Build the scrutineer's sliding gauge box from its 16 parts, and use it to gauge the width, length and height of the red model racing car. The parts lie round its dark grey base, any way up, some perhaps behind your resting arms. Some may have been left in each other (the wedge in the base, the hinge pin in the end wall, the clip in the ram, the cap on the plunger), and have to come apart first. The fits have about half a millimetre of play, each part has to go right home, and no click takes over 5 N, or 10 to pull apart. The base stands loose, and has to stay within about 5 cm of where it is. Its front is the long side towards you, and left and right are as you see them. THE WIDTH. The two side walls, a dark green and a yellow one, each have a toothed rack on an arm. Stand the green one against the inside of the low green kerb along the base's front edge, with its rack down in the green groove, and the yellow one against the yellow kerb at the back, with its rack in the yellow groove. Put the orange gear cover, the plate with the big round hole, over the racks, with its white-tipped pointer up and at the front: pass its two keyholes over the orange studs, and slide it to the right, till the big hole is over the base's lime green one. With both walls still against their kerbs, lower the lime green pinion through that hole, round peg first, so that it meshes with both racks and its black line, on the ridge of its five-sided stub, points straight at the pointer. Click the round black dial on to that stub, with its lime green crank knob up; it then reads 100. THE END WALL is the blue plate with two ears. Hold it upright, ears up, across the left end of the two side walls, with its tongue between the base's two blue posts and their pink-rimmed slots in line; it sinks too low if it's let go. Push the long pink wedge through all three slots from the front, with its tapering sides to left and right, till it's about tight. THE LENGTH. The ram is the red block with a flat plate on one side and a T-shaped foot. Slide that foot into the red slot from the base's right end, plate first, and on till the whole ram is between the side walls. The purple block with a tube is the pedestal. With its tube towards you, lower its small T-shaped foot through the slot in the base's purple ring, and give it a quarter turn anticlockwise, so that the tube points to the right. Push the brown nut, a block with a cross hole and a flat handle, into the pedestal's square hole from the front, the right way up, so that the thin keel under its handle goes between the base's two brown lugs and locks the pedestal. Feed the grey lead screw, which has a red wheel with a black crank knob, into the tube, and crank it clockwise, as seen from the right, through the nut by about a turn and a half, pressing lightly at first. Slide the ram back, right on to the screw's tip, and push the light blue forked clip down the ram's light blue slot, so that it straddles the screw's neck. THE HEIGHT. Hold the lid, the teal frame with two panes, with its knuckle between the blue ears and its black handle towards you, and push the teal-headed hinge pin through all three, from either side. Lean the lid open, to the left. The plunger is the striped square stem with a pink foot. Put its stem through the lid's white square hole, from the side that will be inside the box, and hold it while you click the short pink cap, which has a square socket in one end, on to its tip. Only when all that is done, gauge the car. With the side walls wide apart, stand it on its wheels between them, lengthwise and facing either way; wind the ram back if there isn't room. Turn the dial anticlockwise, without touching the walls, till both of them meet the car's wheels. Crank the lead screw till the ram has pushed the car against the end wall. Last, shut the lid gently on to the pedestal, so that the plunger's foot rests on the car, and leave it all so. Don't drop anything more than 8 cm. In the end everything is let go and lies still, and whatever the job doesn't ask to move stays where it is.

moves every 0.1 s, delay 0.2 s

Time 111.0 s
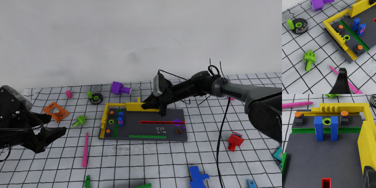C547 R496629356415553505506500600008 L441593312547563562580498440059

L505498499500503498500
L504498500
L502499500
hold
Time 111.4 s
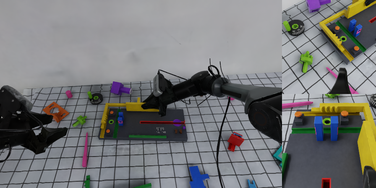C547 R496629356415553505506500600008 L442593311550562560579497438059

hold
hold
R501500499501500499493
hold
R502500499
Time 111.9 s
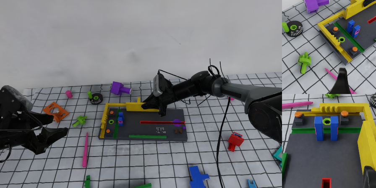C547 R496629356415553505506500600008 L442593311550562560579496438059

R503500501
R503501501
R503501501
R503501502
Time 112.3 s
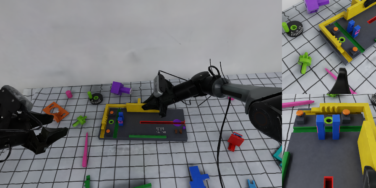C547 R497629356415553505506500600008 L442593311550562560579496438059

R501501504
R501501505
R500502505
R500502504
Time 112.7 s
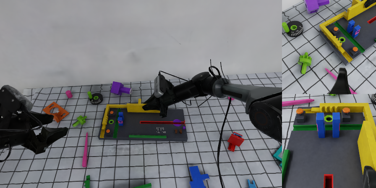C547 R497629356415553505506500600008 L442593311550562560579496438059

R500502503
R500502503
R500502503
R500501502
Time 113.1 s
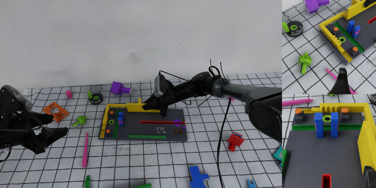C547 R497630357415553505506500600008 L442593311550562560579496438059

R500502501
R500502501
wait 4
R500500500
R500499500501500499493
R500497498
R499495497502501500493
R500494497
R500494497
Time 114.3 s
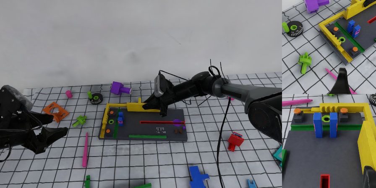C547 R497629357415553506506499600008 L442593311550562560579496438059

R500494498
R499495498
R499495498
R499495498
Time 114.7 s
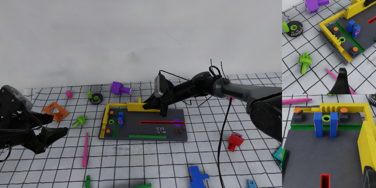C547 R497629356416553507506497600008 L442593311550562560579496438059

R499495498
R499496498
R500496498
R500496499
R499497499
R499498500
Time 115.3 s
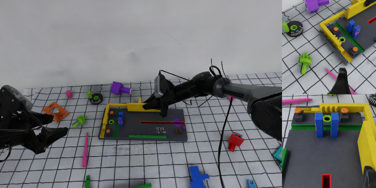C547 R497629356416553507507497600008 L442593311550562560579496438059

R499498500
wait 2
R501500500
R502501501499500500493
R500502500
R499502500
R498503500
R497503500
R499504502
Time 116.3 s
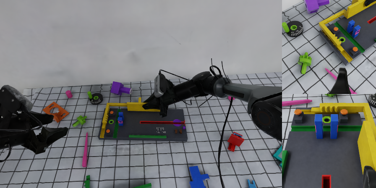C547 R497628356416553507507497600008 L442593311550562560579496438059

R501505504
R502506504
R501507502
R501507500
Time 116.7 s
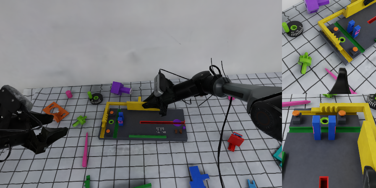C547 R497628357415553508507497600008 L442593311550562560579496438059

R501506500
R501505499
R501505499
R501505499
R501505499
R501505499
R502504499
R502504500
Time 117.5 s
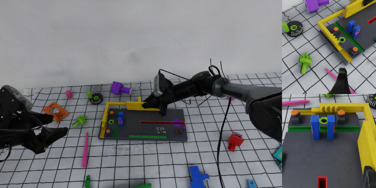C547 R497629357415553507507497600008 L442593311550562560579496438059

R502504500
R502502501
R501502501
R501501501
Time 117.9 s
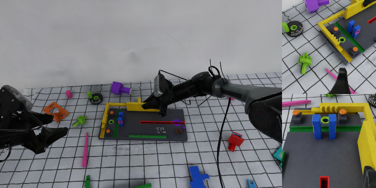C547 R497629357415552507507499600008 L442593311550562560579496438059

R502501501
R501501501
R501501501
R501501501
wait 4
R501499499
R500497498501499499493
R500495497
R500493496
R500494496
R499496497
R498495497
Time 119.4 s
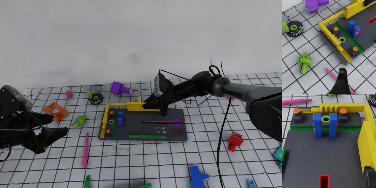C547 R497629357416554506506498600008 L442593311550562560579496438059

R498495497
R498495497
R499495498
R499496498
R498497499
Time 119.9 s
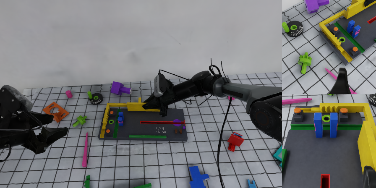C547 R497629356416554507506497600008 L442593311550562560579496438059

R498498499
R498498499
R498498499
R498498499
R499498499
R499498499
R499498499
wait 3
R500501500
R501502501499501500493
R499503500
R498503500
R497503500
R497503501
R499504503
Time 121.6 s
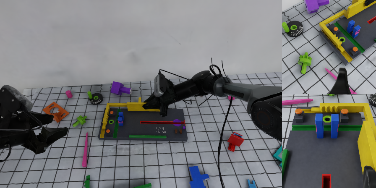C547 R497628356416554507506498600008 L442593311550562560579496438059

R501504505
R501505505
R501506505
R501506504
R500505503
R500504503
R500504503
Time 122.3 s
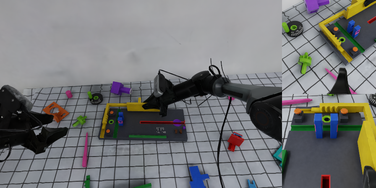C547 R497629356416554506506498600008 L442593311550562560579496438059

R501504502
R501504502
R501503502
R501503502
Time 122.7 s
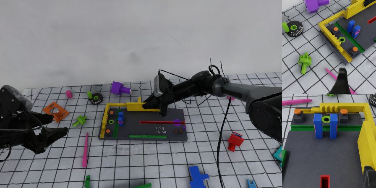C547 R497629357416553506506498600008 L442593311550562560579496438059

R501503501
R501502501
R501502501
R500502501
R501502501
R500502501
hold
R500500499
R500497499
R500496498
R500494497501501499493
R500494498
R500494499
R500495500
R500495500
R500495500
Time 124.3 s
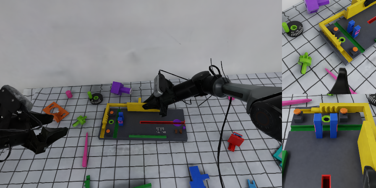C547 R497629356416554507507499600008 L442593311550562560579496438059

R500495500
R500496499
R500497499
R499498498
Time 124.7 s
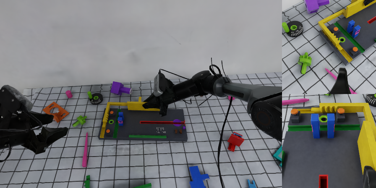C547 R497628357417555509509497600008 L442593311550562560579496438059

R499498498
R499498498
R499499498
R499499498
R499499498
R499499498
R499499498
R500499498
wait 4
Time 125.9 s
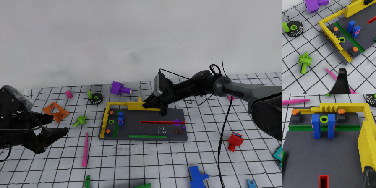C547 R497628357417555508508497600008 L442593311550562560579496438059

hold
R501501500500499501493
R501502499499498501493
R500502499
R498503499
R497504501
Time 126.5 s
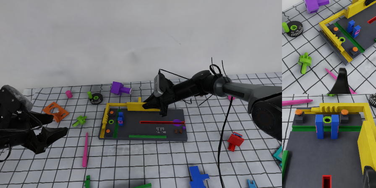C547 R497628356416554506506498600008 L442593311550562560579496438059

R497505502
R497505503
R497505504
R499504505
